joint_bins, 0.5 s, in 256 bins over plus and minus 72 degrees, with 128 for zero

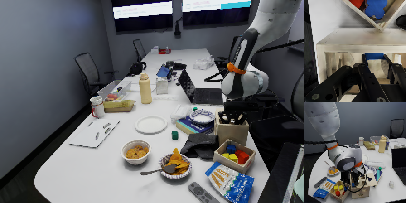R joints -39 22 4 -147 -5 169 27, 356 -236 97, -2 3 -100, 85 53 0, 28. Camera 86 544 626, 67 -62 -42, -71 -70 -8

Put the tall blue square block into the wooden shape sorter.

128 129 128 128 128 129 128 0
